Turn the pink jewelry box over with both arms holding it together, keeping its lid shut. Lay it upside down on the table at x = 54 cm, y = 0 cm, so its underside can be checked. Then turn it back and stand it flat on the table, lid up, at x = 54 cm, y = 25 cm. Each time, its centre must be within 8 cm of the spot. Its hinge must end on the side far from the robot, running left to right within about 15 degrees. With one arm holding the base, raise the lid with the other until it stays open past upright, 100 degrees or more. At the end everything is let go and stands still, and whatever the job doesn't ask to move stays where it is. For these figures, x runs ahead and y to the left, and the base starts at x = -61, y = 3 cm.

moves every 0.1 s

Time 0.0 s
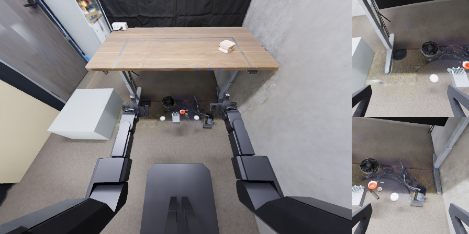C560 R572631350505555584599488502099e580606233 L439633348490555583599514502099e434606231

R500494500e500494500 L500494500e500494500 B500500497
R500485501e500486500 L500487499e500487499
R500478501e500480500 L500481499e500480499
R500472501e500474500 L500475500e500474500
R500467501e500469500 L500470500e500470500
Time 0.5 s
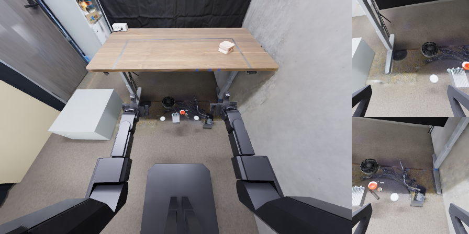C560 R572631350505555584599488502099e580606233 L438633348490555583599514502099e434606231

R500464501e501466500 L500466499e500466500
R500462500e500462500 L501464499e500462499
R500461501e499460500 L501461501e501460500
R501467502e499463500 L501463502e501463500
R502474501e499466500 L500469501e501466500
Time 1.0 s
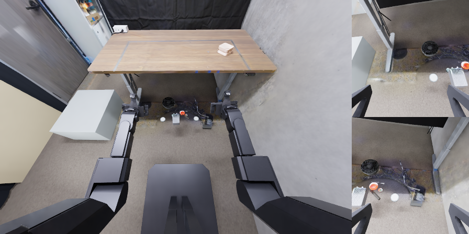C560 R570628351505555584599488502099e579605234 L437632348490556582599514503099e433605231

R502478500e499469500 L499474501e501469499
R501480500e499472500 L499477500e500472500
R500482500e500475500 L499481499e500475500
R500483500e500478500 L499482499e500478500
R499483500e500481500 L499485499e500481500
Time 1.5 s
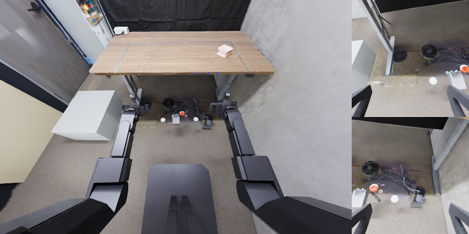C560 R570630344506554584599488500099e577606226 L437632343491554584599514501099e431606226

R500486500e500484500 L499488499e500484500
R500488500e500487500 L499491499e500487500
R500491500e500490500 L499494500e500490500
R499494500 L499497500
R500497501
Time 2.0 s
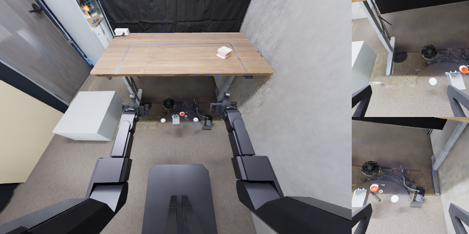C560 R569627351506555584599488501099e577603233 L436628349491554583599514502099e431603232

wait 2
R500498501
R500498501
hold
R502498500500499499460 L501500499
R503497500500498499460 L503499498500502500500
R507495499500495497460 L510495496500505500500
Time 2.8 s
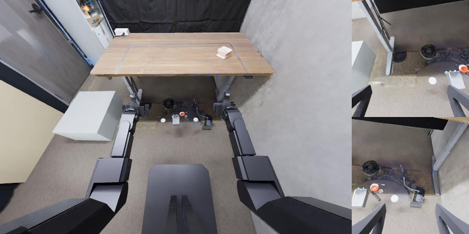C560 R570627351504555583599487504055e579602233 L437629349492555583599514501099e431603232

R510494499499492496475 L514492494500507500500
R515490499499489494491 L522488491501510499500
R516488500499487493500 L526481491502511498500
R519485499499483491500 L533473490504514498500
R521483500499481490500 L537470490504516498500
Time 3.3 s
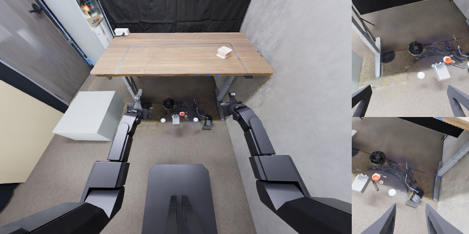C560 R576624349489559580593478529038e595595234 L448628344509558581598511482099e428602229

R528480501499479488500 L542471485503518498500
R528481501499477488500 L545469484504520497500
R531483501498476487500 L548469483504521497500
R533488499496476487500 L548470483504521498500
R534489500497477486500 L549471482503522497500
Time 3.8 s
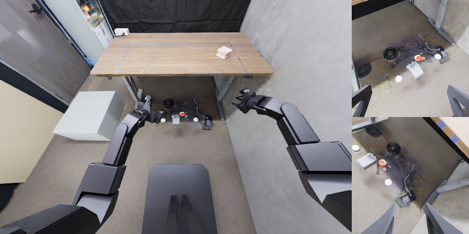C560 R587614348466564568564462567038e619576241 L470621335539558572586505449099e423600229

R534489500497477486500 L549471483503522497500
R533491498496477487500 L547470485504521497500
R534491499496477487500 L549468486505521496500
R534491499496477487500 L549470485505521496500
R533491499496477487500 L548473484504521496500
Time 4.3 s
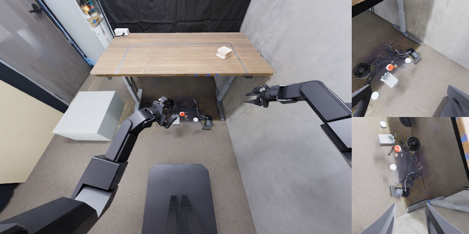C560 R601609347454576546516456588038e631554254 L493614326566555552562501421099e422599236

R532492498496477487500 L548475484503521497500
R532494496496477486500 L548478483503521497500
R532495496496478486500 L549481483502521496500
R531495495496478487500 L549484483501521496500
R529496496497480488500 L547489486500519496500
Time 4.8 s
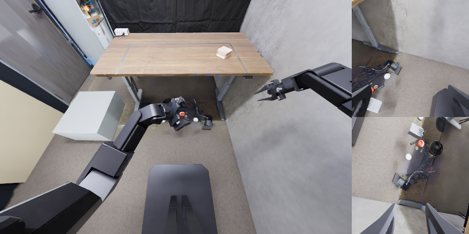C560 R614605345457588521466462586038e633535266 L514606317583550526529502404099e424597249

R529497496497482489500 L543491487499517496500
R525498496497485491500 L537494488499514497500
R523497498497488492500 L534494489499512498500
R517498498498490494500 L528494491499510498500
R513498500499492495500 L524494493499508498500
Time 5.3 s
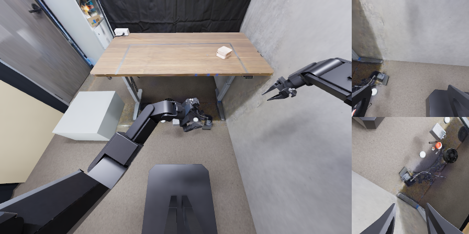C560 R624604344465593508440471574038e632529270 L528604311587549507508500400099e431596259

R508500499499495496500 L517495496499506498500
R505499500499497498500 L514496496500504498500
R503499501 L510495498
R502499502 L509495498
R502499501 L508495498
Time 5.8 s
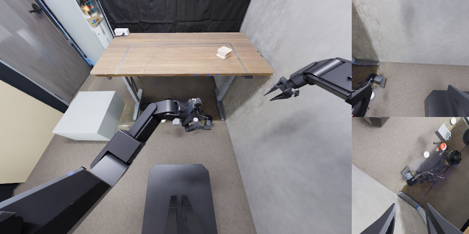C560 R626604343467594506436473572038e632528271 L530604311588548503504500400099e432595261

L508496498
L508495498
L508495498
L506496499
L502498501
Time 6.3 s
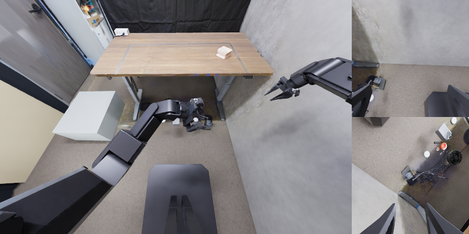C560 R626604343468594505436474572038e632528271 L532603310588547503503500400099e433596261

hold
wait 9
B505500500
B510501501
B515501500
B519501500
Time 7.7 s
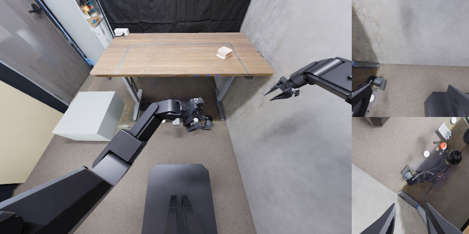C560 R626604344468594505436474572038e632528271 L532603311588547502503500400099e433596262

B520501500
B520501500
B520501500
B520501500
B520501500
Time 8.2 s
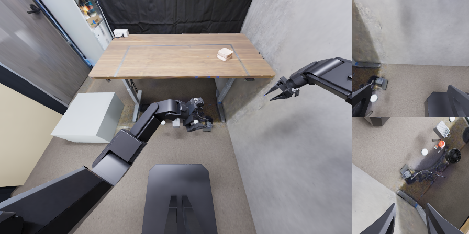C560 R628602340468594505436474572038e634526268 L533601307588547503503500400099e435594258

B521501500
B521502500
B521502500
B520502500
B520502500
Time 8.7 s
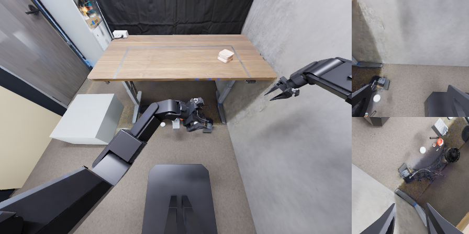C560 R628605344468594505436474572038e634529271 L534604311588547503503500400099e435597262

B520501500
B520501500
B520501500
B520501500
B520501500
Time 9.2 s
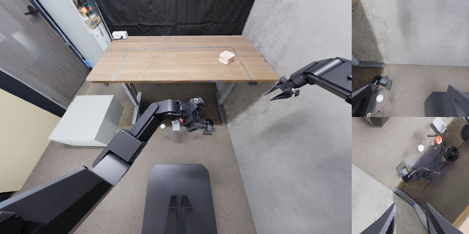C561 R628608342468594506437474573038e633532270 L533607310588547501502500400099e434600263

B520502500
B520502500
B520502500
B520501500
B521501500
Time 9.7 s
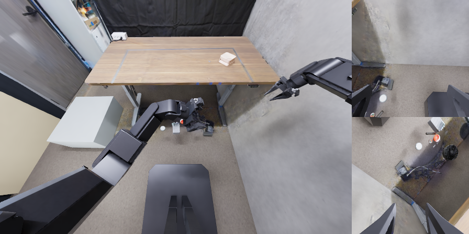C560 R634608341468594505436474572038e640532269 L540607308588547503503500400099e442599259

B521501500
B521501500
B520501500
B520502500
B520502500
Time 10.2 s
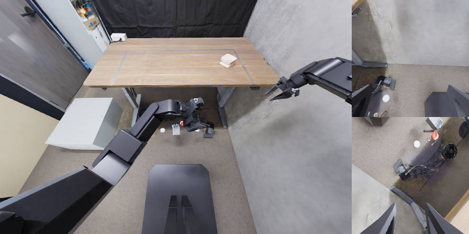C561 R625610346467594505435474571038e632534274 L531609312588547504504500400099e433601262

B520502500
B520502500
B520501500
B520501500
B520501500
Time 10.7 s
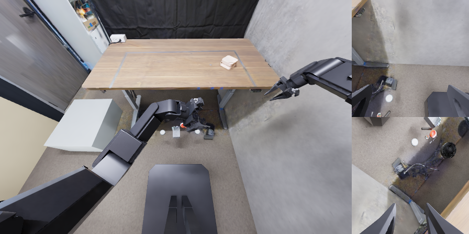C559 R630607342468594506436474573038e635531270 L535606310588547502502500400099e437599262

B520501500
B520501500
B521502500
B521502500
B521502500
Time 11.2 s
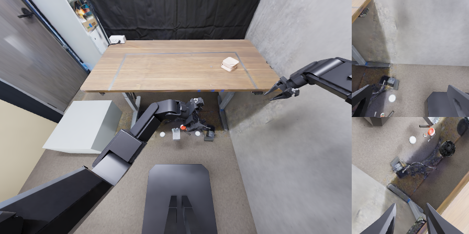C560 R632605345468594506437474573038e637530272 L538605312588547502502500400099e439597265

B520502500
B520501500
B520501500
B520501500
B520501500
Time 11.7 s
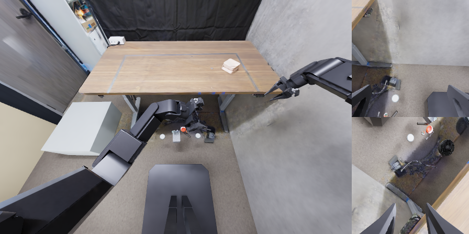C561 R626609340468594506437474573038e632533267 L532608307588547502502500400099e433601259

B520501500
B520501500
B520502500
B520502500
B520502500
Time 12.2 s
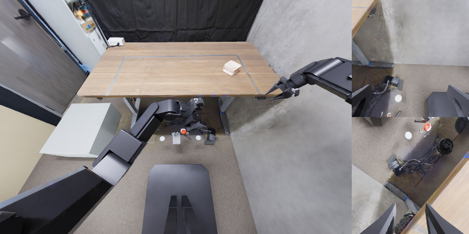C560 R625607345468594505436474572038e631531272 L531606312588547502503500400099e432599263

B521502500
B521501500
B521501500
B520501500
B520501500
